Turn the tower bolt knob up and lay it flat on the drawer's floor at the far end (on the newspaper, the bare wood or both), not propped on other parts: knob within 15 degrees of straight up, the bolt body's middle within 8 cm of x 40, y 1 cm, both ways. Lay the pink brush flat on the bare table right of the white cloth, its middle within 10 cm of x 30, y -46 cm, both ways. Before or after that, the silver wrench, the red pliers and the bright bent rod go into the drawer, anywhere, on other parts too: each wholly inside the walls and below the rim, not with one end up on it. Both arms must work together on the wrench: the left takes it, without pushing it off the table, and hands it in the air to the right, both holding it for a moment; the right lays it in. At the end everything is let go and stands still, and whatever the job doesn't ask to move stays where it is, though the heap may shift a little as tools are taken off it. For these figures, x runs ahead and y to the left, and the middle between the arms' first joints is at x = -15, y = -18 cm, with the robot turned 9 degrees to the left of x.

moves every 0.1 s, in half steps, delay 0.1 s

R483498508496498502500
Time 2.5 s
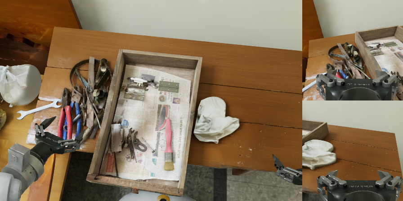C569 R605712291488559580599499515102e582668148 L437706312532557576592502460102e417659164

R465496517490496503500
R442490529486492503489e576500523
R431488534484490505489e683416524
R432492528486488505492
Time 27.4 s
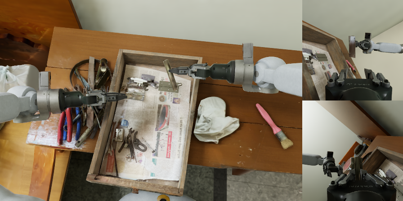C569 R513695351403521514525576560014e612610292 L478696330598514514519415450046e384608277

R500514520514488475490 L434504498510508517500
R498506518512490481490 L438504504509504515500
R500508518512490481490 L440502503509504513500e478500458
R502516518514486477490 L434504498509506515500e478502454
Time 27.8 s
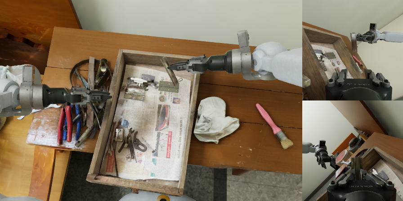C569 R512697355406534509530567568014e607605294 L466697329597524511526421444045e380606270

R500508520512488479490 L442502503509504513500
R500508522514490479490e484484503 L442502503507506513500
R502512520516488476490e484486503 L432504498510506517500
R498502520513490483490 L440504503509504515500e485504465
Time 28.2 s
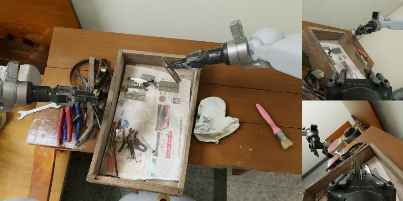C569 R513700357412548504533555577014e602601296 L454698329594533508531428437045e377606264

R496504520512490481490 L442504501507504513494
R500512520514488477490 L434504500509506515494
R499510516512490481490e488492503 L442504501509506513500
R502514518514490481490e494496503 L442506501509506515500
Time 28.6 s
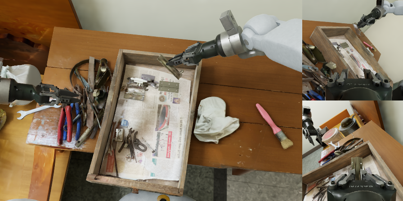C569 R512701361419559502533543584014e596597297 L441699328590543506535436432040e375605258

R500514518514488479490 L432510498510508519500
R497512514512490481490 L442506501509506515500e497494486
R499512514514490481490e488492503 L442508501509506515500e497496486
R505522512514488477490e492496503 L434510498510506517500
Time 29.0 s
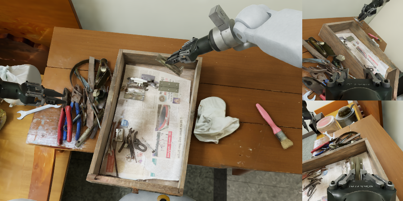C569 R512704363428570502532530590014e593595298 L430701328585553505538445426040e375603257

R495512509511490483490 L442508501507504515500
R497514508513490483490 L442508499509506515500
R503520508516488476490 L433510496510508517500
R502518504512490481490e498500500 L442508499507506515500
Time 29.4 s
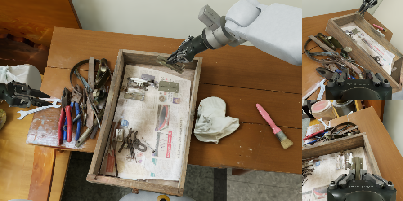C569 R512707365438579504528517595014e590594298 L417703327578562505540455420040e375600256

R502518500512488481490e506508501 L442508501510506517494
R500518504514488481490 L434512498512508519494
R496516502511490483490 L442510499509506515500
R498518502512490481490 L440512499507506515500
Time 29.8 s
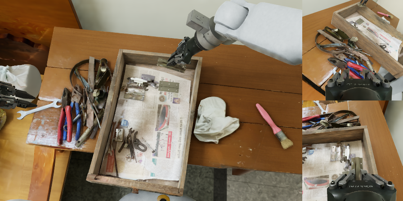C569 R512711365449586507521505598014e588593299 L405705327571571505541466415035e376597256

R507524505516488474490e494506505 L432514498510508519500
R502518500512488479490e506516503 L440510501510504517500
R490516501509492489490 L444516501509504515500
R500524504509492487490 L438526500510508519500
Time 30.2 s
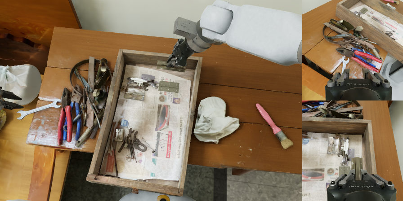C569 R512714366462592511513493599014e586594300 L393708327562578507540476411034e376595256

R502522500507494487490 L448522499507506515500
R504544504503498492490e513548511 L464534501507506515500
R507566509e523576514 L468550505512508519500
R499554506 L486538501507506513500
